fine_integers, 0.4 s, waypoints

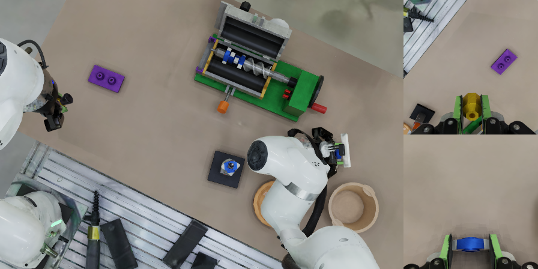R 524 -275 18, 37 -64 -67, -86 -51 0, 43. L 303 356 344, 0 0 -100, 72 70 0, 23. Camera 275 16 1325, 10 5 -99, 44 -90 0
52398,-27500,1824,22172,-12679,9791,4286,30257,35609,34357,-12185,-28932,39,2260

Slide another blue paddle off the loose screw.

52545,-27535,1749,22170,-12677,9836,5827,30247,35592,34336,-12164,-28943,48,0
